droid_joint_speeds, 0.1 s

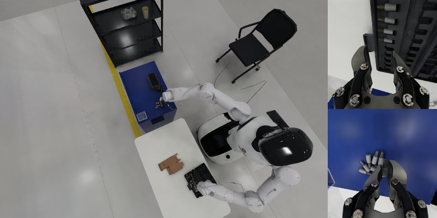R joints -137 36 88 -54 119 36 14, 412 -709 198, 17 -29 -94, -97 11 -21, 10. L joints 14 -69 -6 -63 52 -36 -58, 528 128 72, 23 -2 -97, -97 -3 -23, 37. Camera 641 -246 1531, -15 -27 -95, -88 48 0

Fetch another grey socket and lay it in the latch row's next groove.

[0.95, -0.20, -0.35, -1.06, -0.18, -0.29, -0.46, 1.00, 0.01, 0.02, -0.07, -0.36, -0.16, 0.09, -0.06, 0.62]
